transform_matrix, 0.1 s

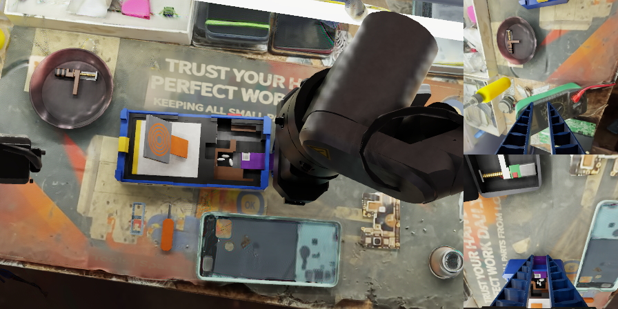R 357 -45 19, -1 17 -99, -100 -8 0, 19. L 314 292 121, 31 -1 -95, -95 -7 -31, 20. Camera 206 -12 789, 19 3 -98, 14 -99 0
right matrix: 0.078 -0.997 -0.009 0.357 -0.983 -0.079 0.168 -0.045 -0.169 -0.005 -0.986 0.019; gripper: 0.019
left matrix: 0.060 -0.949 0.309 0.314 -0.998 -0.066 -0.008 0.292 0.028 -0.308 -0.951 0.121; gripper: 0.020

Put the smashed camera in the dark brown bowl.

right matrix: 0.079 -0.997 -0.011 0.357 -0.982 -0.080 0.169 -0.054 -0.169 -0.003 -0.986 0.018; gripper: 0.007
left matrix: 0.059 -0.949 0.309 0.314 -0.998 -0.064 -0.007 0.292 0.027 -0.307 -0.951 0.121
